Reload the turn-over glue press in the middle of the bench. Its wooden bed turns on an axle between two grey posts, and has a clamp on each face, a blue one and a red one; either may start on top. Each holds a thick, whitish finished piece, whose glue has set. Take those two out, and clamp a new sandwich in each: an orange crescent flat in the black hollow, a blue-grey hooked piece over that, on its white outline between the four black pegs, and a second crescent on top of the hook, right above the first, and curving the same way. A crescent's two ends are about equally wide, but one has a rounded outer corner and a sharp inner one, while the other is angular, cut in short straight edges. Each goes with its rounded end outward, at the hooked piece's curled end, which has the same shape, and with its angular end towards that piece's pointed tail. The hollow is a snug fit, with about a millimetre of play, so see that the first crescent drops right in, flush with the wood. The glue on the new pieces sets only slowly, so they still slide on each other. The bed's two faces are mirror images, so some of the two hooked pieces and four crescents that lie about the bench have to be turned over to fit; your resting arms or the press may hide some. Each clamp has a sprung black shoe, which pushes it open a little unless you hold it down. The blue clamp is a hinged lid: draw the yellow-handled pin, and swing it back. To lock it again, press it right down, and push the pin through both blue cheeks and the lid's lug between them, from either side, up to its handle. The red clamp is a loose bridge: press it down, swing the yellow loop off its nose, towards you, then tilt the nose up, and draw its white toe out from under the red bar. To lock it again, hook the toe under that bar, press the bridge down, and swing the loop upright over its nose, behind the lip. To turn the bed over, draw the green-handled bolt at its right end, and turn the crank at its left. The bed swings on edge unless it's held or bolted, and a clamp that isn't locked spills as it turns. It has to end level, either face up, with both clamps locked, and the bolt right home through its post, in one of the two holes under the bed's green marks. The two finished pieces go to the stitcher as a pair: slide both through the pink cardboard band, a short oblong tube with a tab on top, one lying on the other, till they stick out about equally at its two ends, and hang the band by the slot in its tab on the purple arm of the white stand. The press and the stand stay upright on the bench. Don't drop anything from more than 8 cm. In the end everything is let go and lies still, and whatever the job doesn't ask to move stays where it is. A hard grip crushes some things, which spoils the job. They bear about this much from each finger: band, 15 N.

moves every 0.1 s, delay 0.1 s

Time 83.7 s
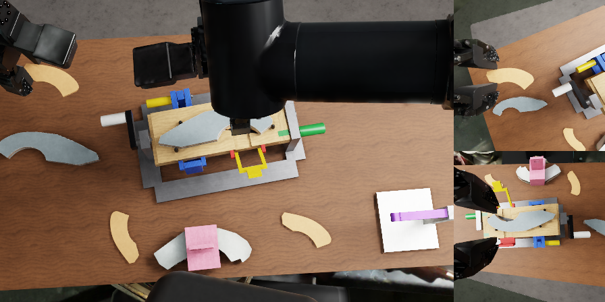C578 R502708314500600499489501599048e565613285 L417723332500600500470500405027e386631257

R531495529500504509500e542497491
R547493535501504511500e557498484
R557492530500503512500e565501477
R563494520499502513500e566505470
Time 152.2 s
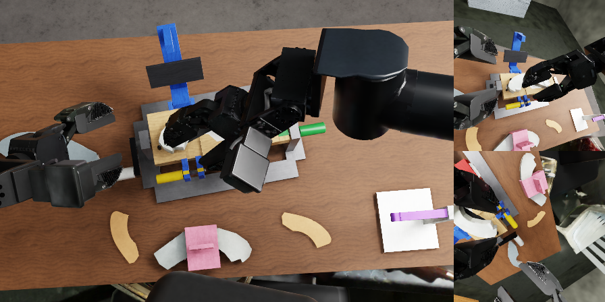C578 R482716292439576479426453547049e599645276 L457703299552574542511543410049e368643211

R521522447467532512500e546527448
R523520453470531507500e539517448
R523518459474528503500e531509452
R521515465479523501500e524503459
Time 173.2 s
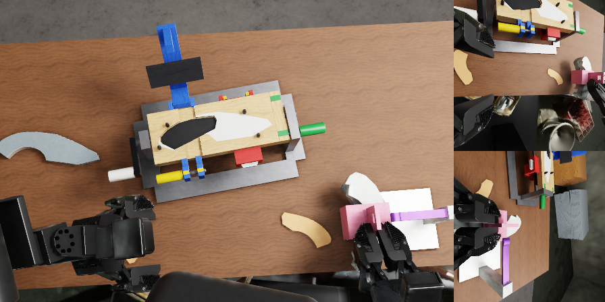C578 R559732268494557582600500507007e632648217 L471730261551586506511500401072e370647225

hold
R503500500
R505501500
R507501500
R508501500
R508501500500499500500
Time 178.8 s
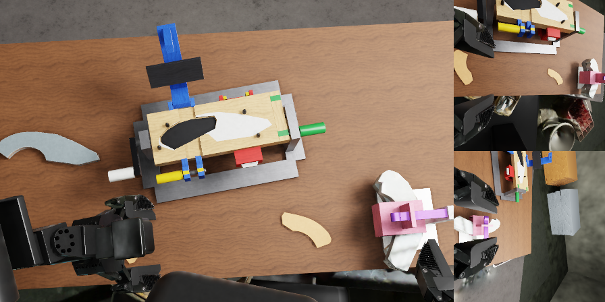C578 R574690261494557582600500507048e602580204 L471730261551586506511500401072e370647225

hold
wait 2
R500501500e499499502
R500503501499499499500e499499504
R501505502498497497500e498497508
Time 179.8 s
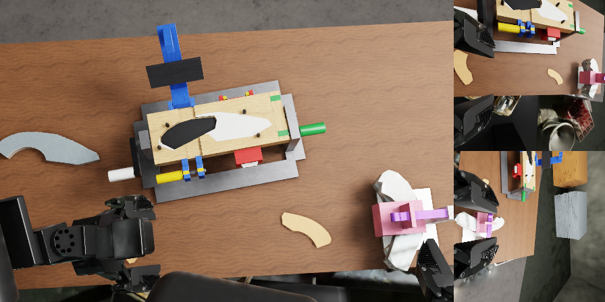C578 R575694262493562578599495513048e601579210 L471730261551586506511500401072e370647225

R501514506495491493500e497497521
R500515508494490493500e495496524
R498515508494489493500e493497526
R494516508494488493500e494498527
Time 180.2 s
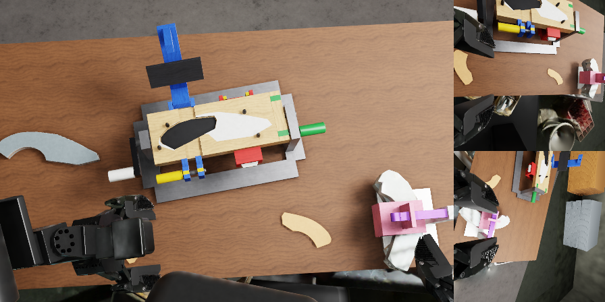C578 R576700265489568572596487526048e600578219 L471730261551586506511500401072e370647225

R493518509493488493500e493499529
R490518509493487493500e491500531
R486518507494486494500e491501531
R484518506493486494500e490503531
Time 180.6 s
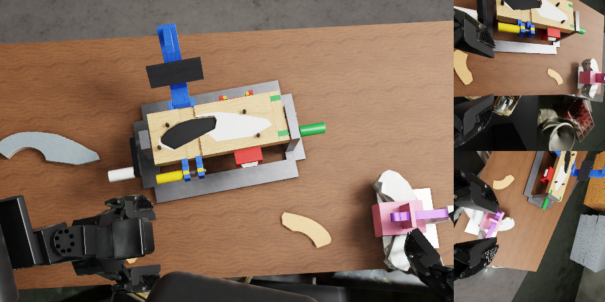C578 R574707268486576563588481543048e597578230 L471730261551586506511500401072e370647225

R483519505493486494500e487503531
R477519503493485495500e488505531
R476519501493486495500e487506530
R474517499493486496500e486507529
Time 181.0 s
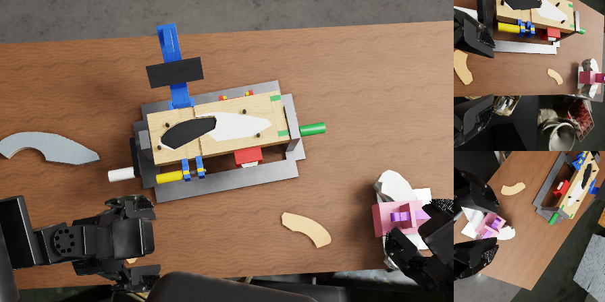C578 R567715270482584552577479560048e592579243 L471730261551586506511500401072e370647225

R472517496493487497500e486508528
R472516494494487498500e487509527
R472515492494487498500e487509524
R474514490494489498500e487509522
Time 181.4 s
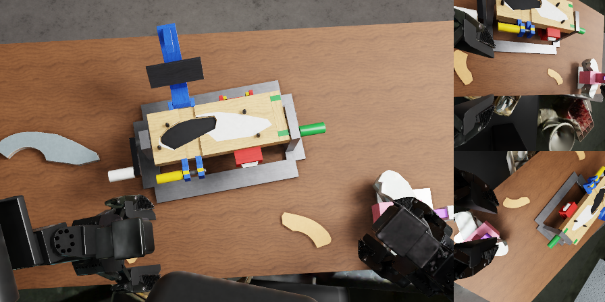C578 R557722268478589540564482575048e587583254 L471730261551586506511500401072e370647225

R474511489495489499500e487508519
R476510488495490499500e488508517
R479508489495492499500e490507514
R481506489496493500500e491506512
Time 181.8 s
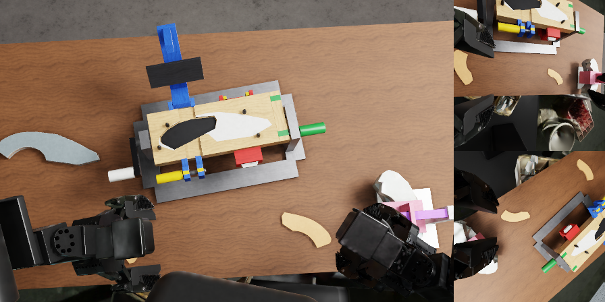C578 R547727264475592530553487584048e582586261 L471730261551586506511500401072e370647225

R485505490497494500500e493506510
R490504492498496499500e495505507
R494502496e497502504
R497501497e498501502
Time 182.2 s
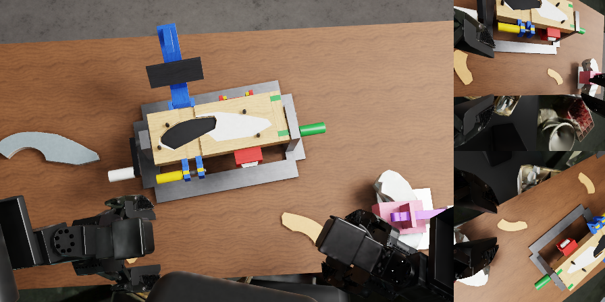C578 R542729261474593525547490588048e580588264 L471730261551586506511500401072e370647225

hold
hold
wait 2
R503503502499499499500e498500501
R509511508499497495500e495503506
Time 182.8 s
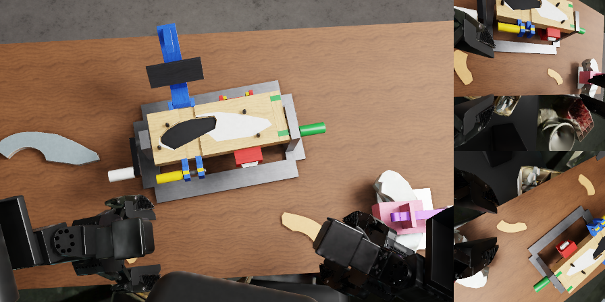C578 R542729261474593524546490588048e579589266 L471730261551586506511500401072e370647225

R514520517498496490500e490509513
R513525523497495488500e486514518
R504527528497494488500e483518521
R494527528496495489500e481522523
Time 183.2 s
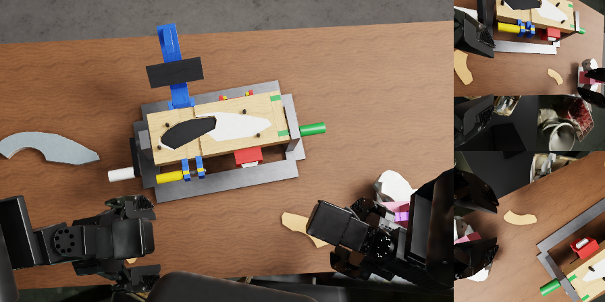C578 R548737267488597519541487590048e575592270 L471730261551586506511500401072e370647225

R479523523494496492500e480523522
R467518515493498495500e480523520
R459513506492500497500e481523517
R457508498491501499500e484521514
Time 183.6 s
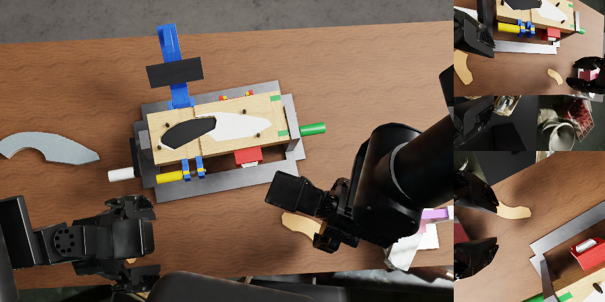C578 R541746274500600509537491592048e567601279 L471730261551586506511500401072e370647225

R461504494493501501500e488516510
R474501496496501501500e493510506
R489500498e497504502
R497500500
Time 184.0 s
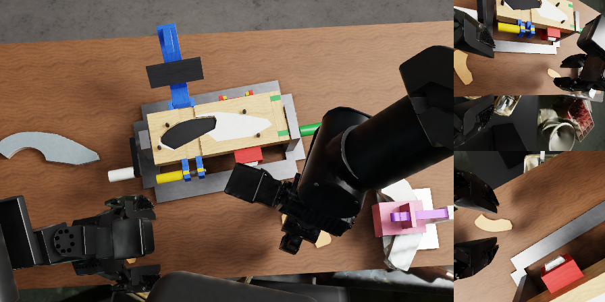C578 R528748272500600501539499592048e563607282 L471730261551586506511500401072e370647225

hold
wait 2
R500511500499500500496
R499521500
R500523500e512532511
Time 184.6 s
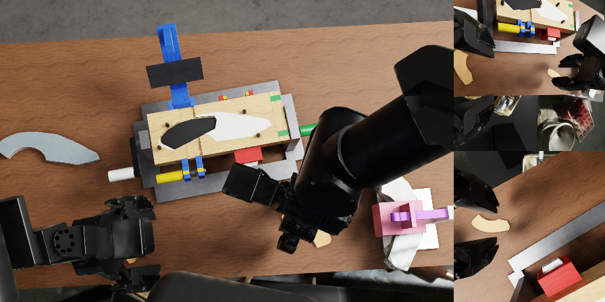C578 R528750272500600500538500592047e563610284 L471730261551586506511500401072e370647225

R501520500e518532509
R498514499
R498508500
R499503502501500500475e508508501
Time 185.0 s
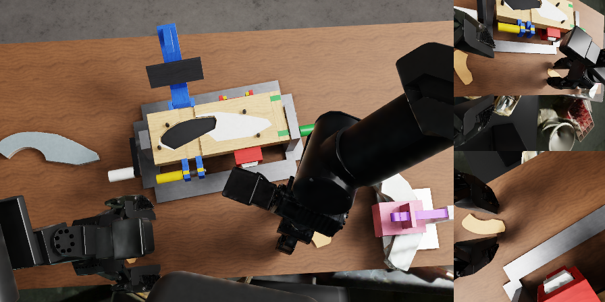C578 R528757271500600499539501592045e566619287 L471730261551586506511500401072e370647225

R500501502501500500475e509506500
R499500500500500501481
R500500501500500501491e504504500
R500499502500500501493
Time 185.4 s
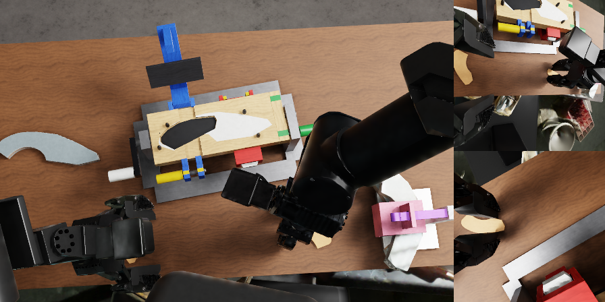C578 R528757271500600500538500593028e567620287 L471730261551586506511500401072e370647225

R500500502500500500493
R500500502500500500493
R500492501
R500485501
